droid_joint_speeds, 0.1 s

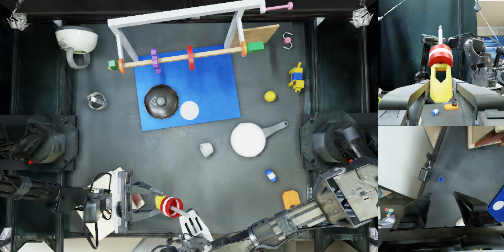R joints 29 26 -13 -3 64 7, -247 -16 110, -6 20 -98, 91 42 3, 55. L joints -38 7 54 144 87 -162, -145 69 244, 0 -94 34, -100 0 -1, 32. Camera 3 -10 870, 6 1 -100, 0 -100 -1

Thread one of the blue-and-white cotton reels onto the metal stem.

[-0.06, 0.13, -0.07, 0.08, -0.05, -0.21, 0.13, 0.00, 0.00, 0.00, 0.00, 0.00, 0.00, 0.68]
